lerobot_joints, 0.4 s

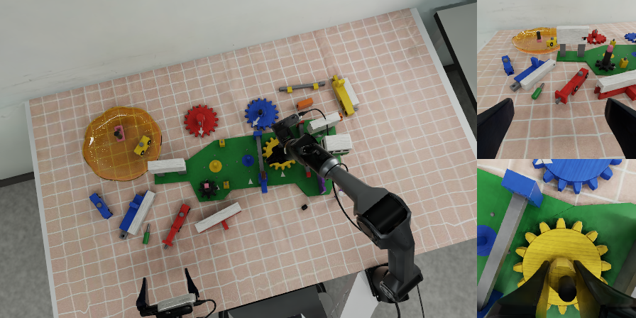R joints 24 123 -88 -3 42 10, 446 -122 37, 26 8 -96, 24 -97 -1, 24. L joints -2 -1 2 -1 24 2, 174 290 131, 92 -4 -38, -7 -100 -5, 101. Camera 167 97 1180, 25 -7 -97, -27 -96 0
{"right_j1.pos": 23.6, "right_j2.pos": 122.6, "right_j3.pos": -87.7, "right_j4.pos": -3.2, "right_j5.pos": 42.2, "right_j6.pos": 10.4, "right_grip.pos": 24, "left_j1.pos": -2.4, "left_j2.pos": -1.4, "left_j3.pos": 1.6, "left_j4.pos": -0.6, "left_j5.pos": 24.4, "left_j6.pos": 1.8, "left_grip.pos": 100}

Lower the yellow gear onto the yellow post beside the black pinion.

{"right_j1.pos": 23.6, "right_j2.pos": 121.7, "right_j3.pos": -88.7, "right_j4.pos": -3.0, "right_j5.pos": 44.2, "right_j6.pos": 10.2, "right_grip.pos": 0, "left_j1.pos": -2.4, "left_j2.pos": -1.4, "left_j3.pos": 1.6, "left_j4.pos": -0.6, "left_j5.pos": 24.4, "left_j6.pos": 1.8, "left_grip.pos": 100}
